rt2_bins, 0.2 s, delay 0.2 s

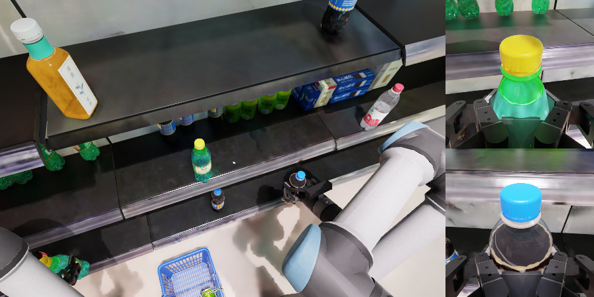R 431 -410 367, 86 7 -50, 8 -100 0, 60. L 420 434 423, 86 -14 -49, -16 -99 -1, 56. Camera 145 2 1279, 49 -18 -85, -34 -94 1

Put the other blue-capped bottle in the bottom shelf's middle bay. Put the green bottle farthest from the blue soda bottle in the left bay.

0 144 151 100 127 129 138 195 142 146 93 128 128 138 203
